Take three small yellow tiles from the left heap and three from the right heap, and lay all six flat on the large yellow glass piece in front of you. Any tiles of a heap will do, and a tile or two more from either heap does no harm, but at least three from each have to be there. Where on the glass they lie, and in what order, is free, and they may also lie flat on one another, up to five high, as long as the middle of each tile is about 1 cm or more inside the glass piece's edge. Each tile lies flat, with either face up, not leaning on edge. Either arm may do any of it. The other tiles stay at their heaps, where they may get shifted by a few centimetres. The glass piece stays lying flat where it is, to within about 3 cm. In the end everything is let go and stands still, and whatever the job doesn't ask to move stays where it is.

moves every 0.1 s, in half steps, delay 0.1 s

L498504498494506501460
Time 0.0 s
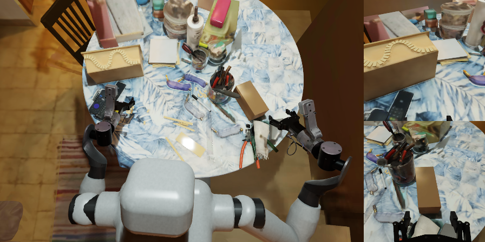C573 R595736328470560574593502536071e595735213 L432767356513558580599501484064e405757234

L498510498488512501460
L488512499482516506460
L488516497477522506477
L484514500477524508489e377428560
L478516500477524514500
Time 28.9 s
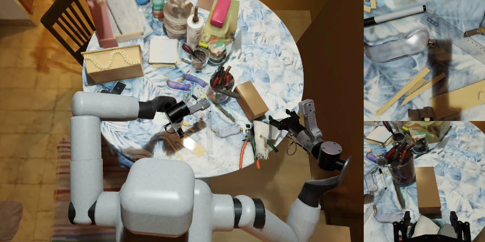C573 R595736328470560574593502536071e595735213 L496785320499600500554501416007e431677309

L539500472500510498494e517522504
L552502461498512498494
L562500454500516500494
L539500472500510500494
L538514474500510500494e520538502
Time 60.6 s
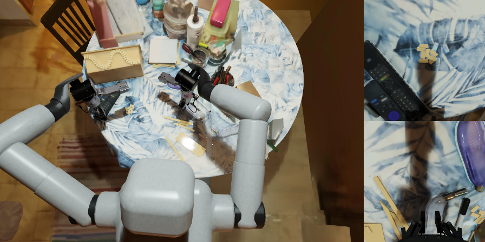C573 R505785359499600499564501577017e550679308 L407776341500600500545500411016e376669280

R547510572502524498500e482538506
R544508560502522500500e486534503
R539506546502518500500e488528503
R531504533500514500500e490522501
R518502518500508500500e492514501
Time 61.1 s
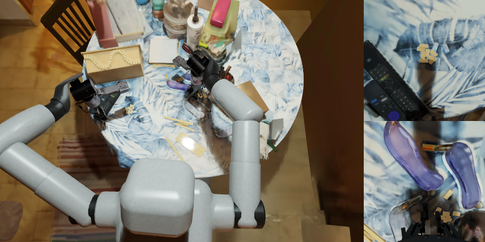C573 R516786374499600500577501564017e547687309 L407776341500600500545500411016e376669280

R507502507e496506500
hold
hold
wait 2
R506510503500504498500
R511520507502508496500
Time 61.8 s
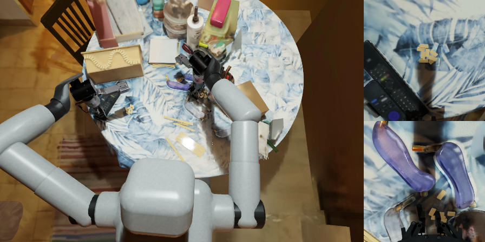C573 R516787375500600500578500562017e546689309 L407776341500600500545500411016e376669280

R511524505502508496500
R504524500
R502526500500504500500
R502520502
R498512500
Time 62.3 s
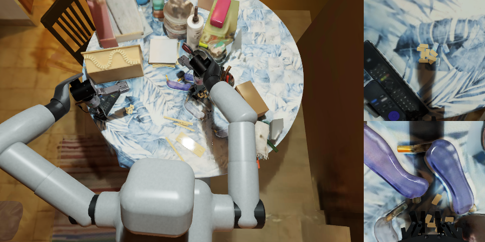C573 R518793375502600501581498558017e544694309 L407776341500600500545500411016e376669280

R498508502
R500508502e506512499
R502506500e508510499
R498504498
hold
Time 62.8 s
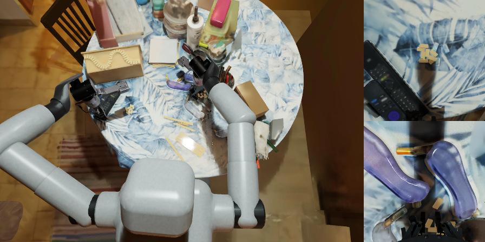C573 R518795376502600501581498559017e545695309 L407776341500600500545500411016e376669280

R504502496
R503502494
R505502491
R507502489
R505504491
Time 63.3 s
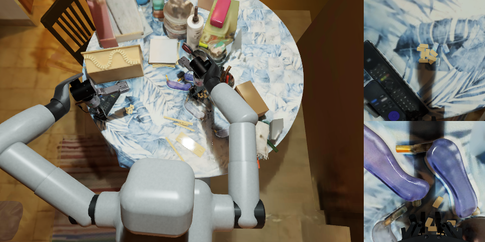C573 R519795375502600502581497559017e546695309 L407776341500600500545500411016e376669280

R502506496
R502506498
R502506498
R502506498500498500490
R502506496500498500490
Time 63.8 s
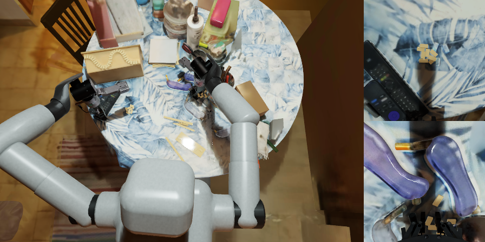C573 R518795374501600501581498559013e547695309 L407776341500600500545500411016e376669280

R504504498500500498494
R506502499
R504502500
R504502498
R504490498
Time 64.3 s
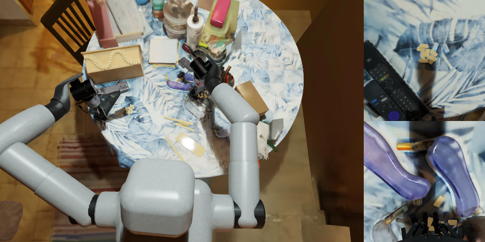C573 R518795374502600502581498559010e547694309 L407776341500600500545500411016e376669280

R502480498
R494470501
R486468503
R484468504
R484468502
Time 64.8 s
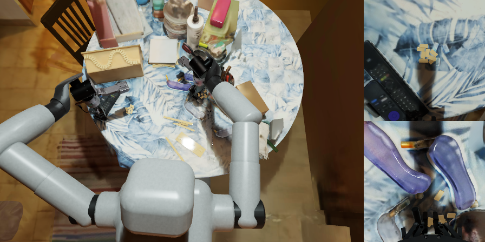C573 R517789374503600501581497559010e548691309 L407776341500600500545500411016e376669280

R486476501
R492488501
R496494500
R496496500e496490500
R496494502
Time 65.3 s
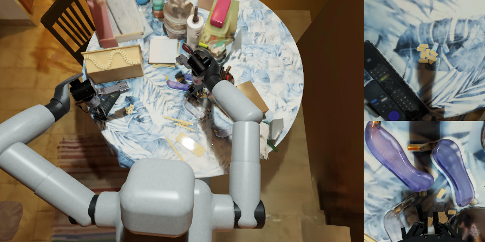C573 R516787373502600501581498559010e548690309 L407776341500600500545500411016e376669280

R498494504
R498496502
R498498502
hold
hold
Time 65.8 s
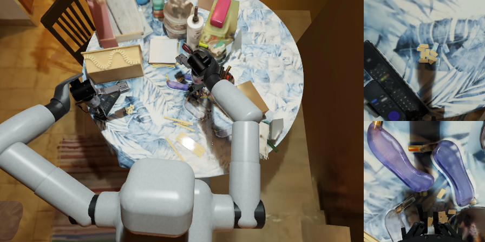C573 R516787374502600501581497559010e547689309 L407776341500600500545500411016e376669280

hold
hold
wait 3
R500500496500498500500e504496500
R497502488500494498500e508494499
R493506475498488498500e514490499
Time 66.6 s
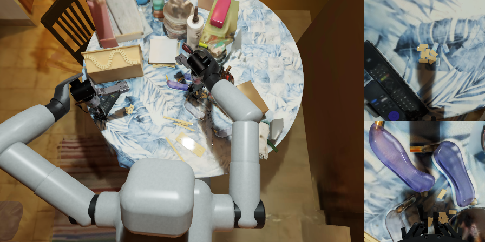C573 R515787372503600501579497561009e548687309 L407776341500600500545500411016e376669280

R488506463498482498500e518484498
R487506451498478496500e522480498
R484504441498472496500e524476496
R479502432498468498500e526474495
R480500424498468498500e527472493
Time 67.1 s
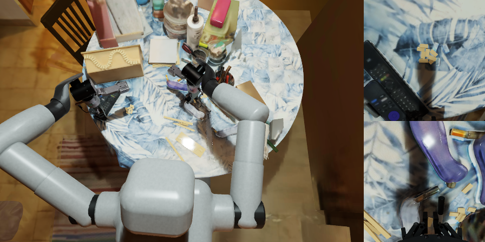C573 R511788360505600500564497576009e553683308 L407776341500600500545500411016e376669280

R480498416496466498500e529472493
R479494412498464500500e529472491
R477490408498464502500e531472489
R481488407498466504500e529474489
R483486409499468506500e529474489
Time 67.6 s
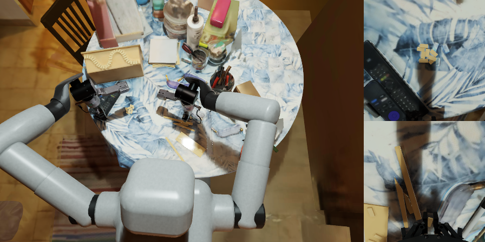C573 R505787334503600500535499594009e560676306 L407776341500600500545500411016e376669280

R488486415500470504500e525476489
R491486425500474504500e521482490
R492486437500478504500e517486490
R495488454500484504500e513488493
R497492472500490502500e508494495
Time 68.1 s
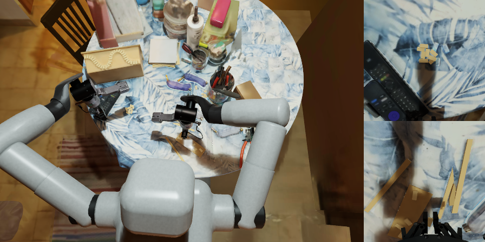C573 R503784318500600500516500599009e564672304 L407776341500600500545500411016e376669280

R499498490e504498498
hold
hold
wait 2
R499510494
R497520488
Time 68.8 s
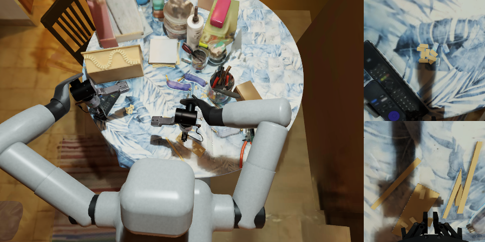C573 R503785318500600501515499599009e564672304 L407776341500600500545500411016e376669280

R496526482
R496526484e480500506
R497516488e482490504
R502512498
R500516498
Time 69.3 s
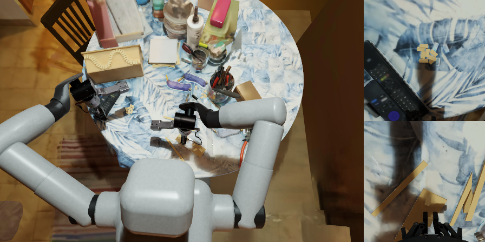C573 R502790315500600500515500599009e562673305 L407776341500600500545500411016e376669280

R500520496
R500514498
R500508500
R500506500
R500504500500500500507
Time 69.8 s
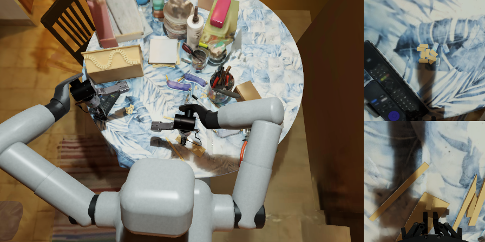C573 R502792314500600500515500599009e561675305 L407776341500600500545500411016e376669280

R500502500500500500507
R500500502500500500505
R500498502
R500490502
R500480502
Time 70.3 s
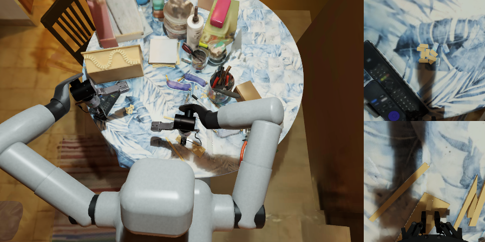C573 R502792315500600500515500599015e561674305 L407776341500600500545500411016e376669280

R502474504
R505472510
R505472514
R503482510
R501494506
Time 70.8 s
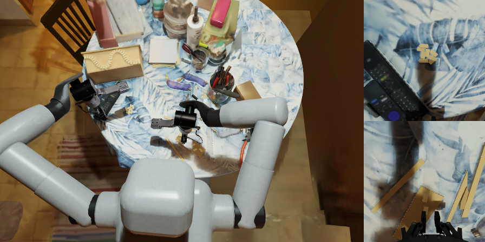C573 R502786316500600500515500599015e562671304 L407776341500600500545500411016e376669280

hold
hold
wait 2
R497500506500500502500e502500500
R484502526503500508500e500502500
R469504549508498515500e498506502
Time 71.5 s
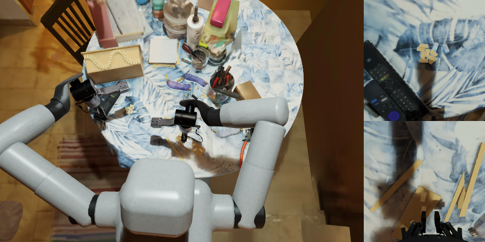C573 R501786319497600501515499599015e562671304 L407776341500600500545500411016e376669280

R461506572510494521500e494508505
R454506587510490523500e490510505
R457502597512484523500e489514507
R465500598514474521500e489514507
R479498594514468517500e487514507
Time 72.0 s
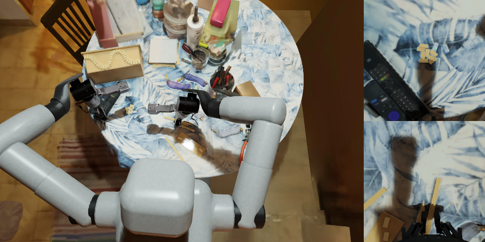C573 R489786344474596510497489599015e560674305 L407776341500600500545500411016e376669280

R498498587513462509500e487516507
R522502576510456501500e487518507
R542506562507452491500e486518505
R566510554506454483500e486516505
R583510544502456478500e486516505
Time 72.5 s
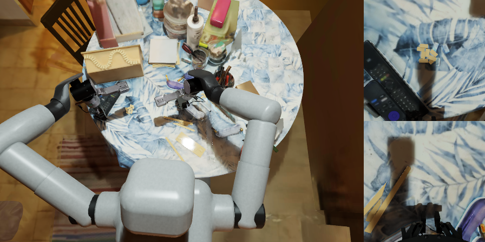C573 R499787361476597505455484588015e557677307 L407776341500600500545500411016e376669280

R596508537499460470500e488516505
R596504533499466470500e490514503
R585500524499472474500e492510503
R568498517498480478500e494506503
R539498510499490486500e494506503
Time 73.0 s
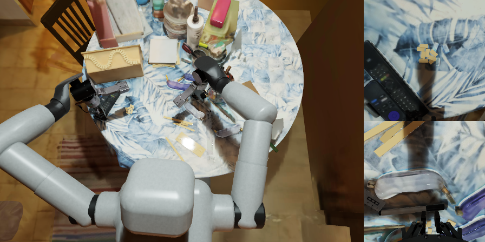C573 R520787367498600500432499573015e555680307 L407776341500600500545500411016e376669280

R513500505e498502500
hold
hold
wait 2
R502514500
R504524502
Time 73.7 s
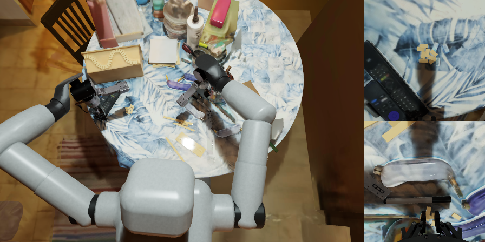C573 R522788368500600500431500572015e555682308 L407776341500600500545500411016e376669280

R504526502
R504526502e514540501
R502528500e516544500
R498522496
R500512498
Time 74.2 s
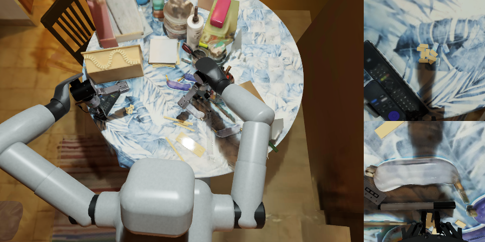C573 R522794368501600500430500572015e556688308 L407776341500600500545500411016e376669280

R502508500
R500506500
R500504500e506516499
R500504502e508518499
R500506498
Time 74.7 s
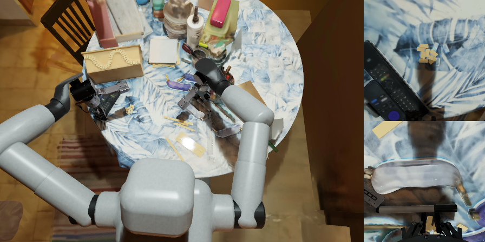C573 R522795368501600500430500572015e557690308 L407776341500600500545500411016e376669280

R500504498
R502504498
R502504498498500500492
R502504498498500500492
hold
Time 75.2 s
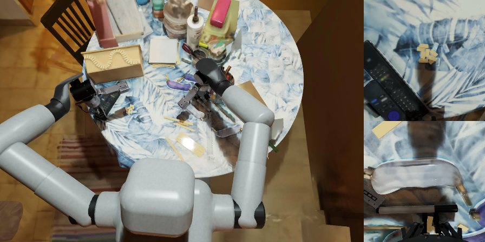C573 R523795368501600500431500572008e557691308 L407776341500600500545500411016e376669280

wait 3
R498490500
R498478500
R500476500
R500474502
R498470500
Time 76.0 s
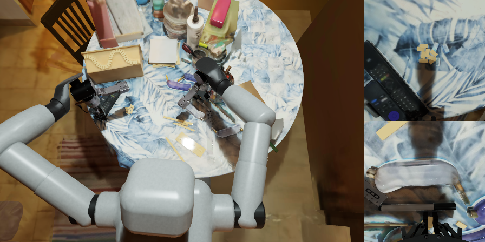C573 R522792368500600499430501572008e558689307 L407776341500600500545500411016e376669280

R496466502
R496464502
R496466502
R500478502
R502490502
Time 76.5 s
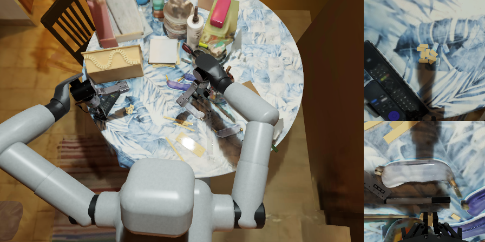C573 R521785367500600500430501572008e559685307 L407776341500600500545500411016e376669280

R502494502
R502496502
R502496502
R500496502
hold
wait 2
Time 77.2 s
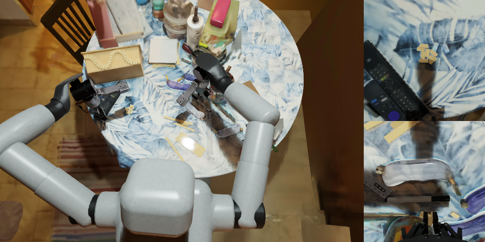C573 R521785368500600500431501572008e560684307 L407776341500600500545500411016e376669280

hold
R498500496e506498499
R486504485500502504500e510496497
R473510467498506504500e514494497
R463512447498510504500e516494496
R453512432499510506500e522492494
R452510418497512506500e523492492
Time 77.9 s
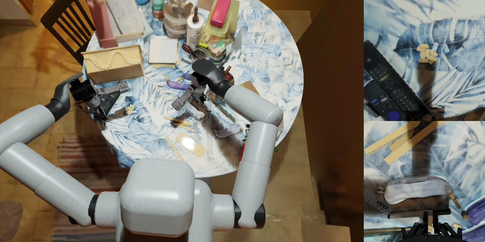C573 R514787358497600500436498577008e563683306 L407776341500600500545500411016e376669280

R453506408496512504500e525492491
R456500400496510502500e525492491
R463494393498510502500e527490489
R475490392500510500500e529490489
R486486395500508496500e525492489
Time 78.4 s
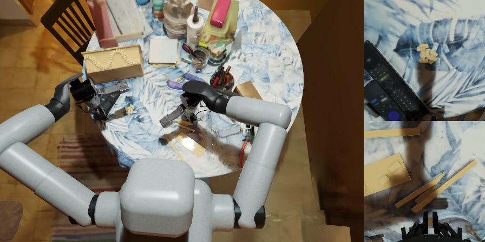C573 R504786331496600499448499585008e570681303 L407776341500600500545500411016e376669280

R492482402500506496500e523494490
R500482414500504496500e521494490
R505484427502502496500e517494490
R505486445e513494493
R505490467500500498500e510496495
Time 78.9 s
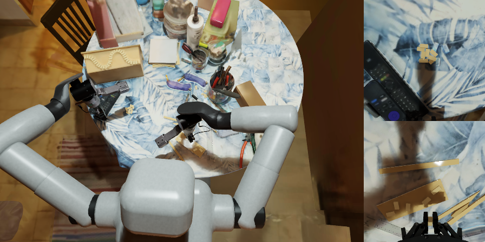C573 R505783312500600500451500587008e574680302 L407776341500600500545500411016e376669280

R503496488e504500498
hold
hold
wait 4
R498510496
R497522490
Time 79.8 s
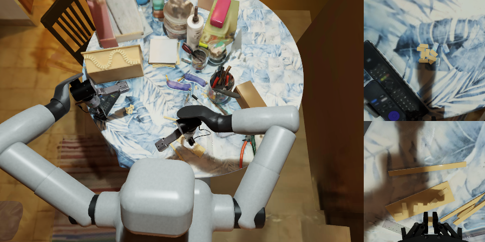C573 R505783311500600500451500587008e575681301 L407776341500600500545500411016e376669280

R494526484
R496528484
R497528486
R497530486
R497522490
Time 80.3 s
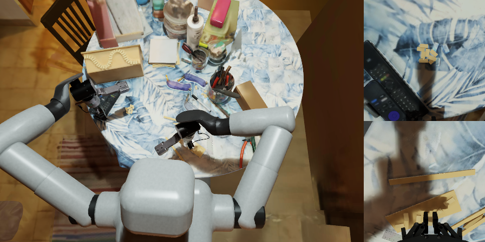C573 R504789308500600500451500587008e574685302 L407776341500600500545500411016e376669280

R499518494
R500520500
R500516500
R500510498
R498506500502500502508
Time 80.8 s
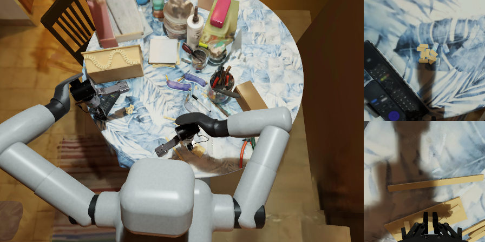C573 R504793307500600500451500587009e573687303 L407776341500600500545500411016e376669280

R498504500502500500508
R502500498500500500506e492486503
R500498500e492484503
R500484504
R498476504
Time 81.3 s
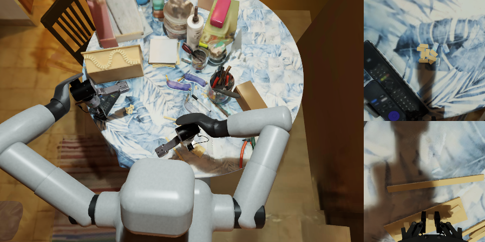C573 R504792307500600500452500588015e572685303 L407776341500600500545500411016e376669280

R498478504
R501478508
R503474510
R501472512
R501472512
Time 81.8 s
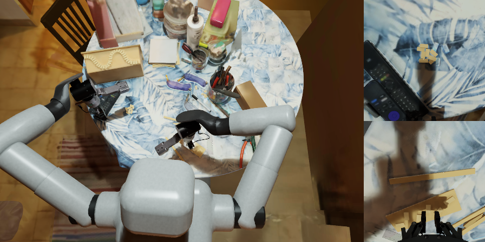C573 R505786309500600500452500587015e573681302 L407776341500600500545500411016e376669280

R501472512
R501478510
R501478510
R501474512
R502472516
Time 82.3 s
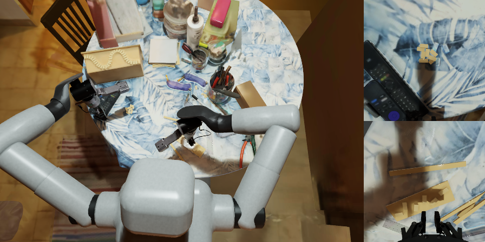C573 R506780312500600500451500587015e575676301 L407776341500600500545500411016e376669280

R504472516
R504472516
R501478514
R499488510
R498496504
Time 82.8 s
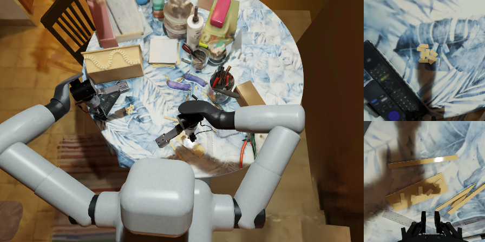C573 R506775315500600500451500587015e575673300 L407776341500600500545500411016e376669280

hold
hold
hold
hold
hold
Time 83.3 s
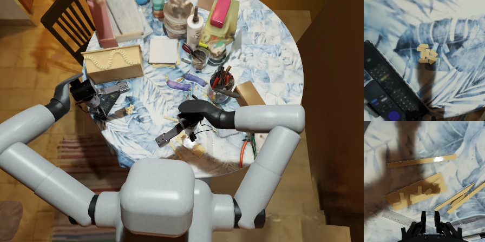C573 R506775315500600500451500587015e575673299 L407776341500600500545500411016e376669280

hold
hold
hold
hold
hold
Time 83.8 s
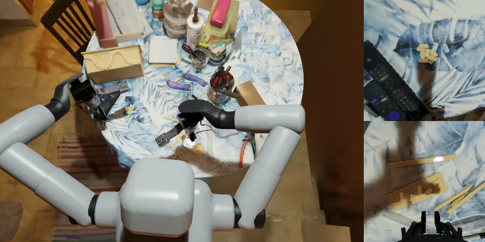C573 R506775315500600500451500587015e575673299 L407776341500600500545500411016e376669280

hold
hold
hold
hold
hold
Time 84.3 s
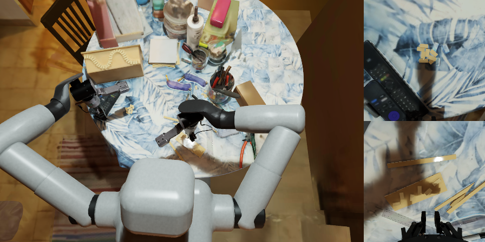C573 R506775315500600500451500587015e575673299 L407776341500600500545500411016e376669280

done
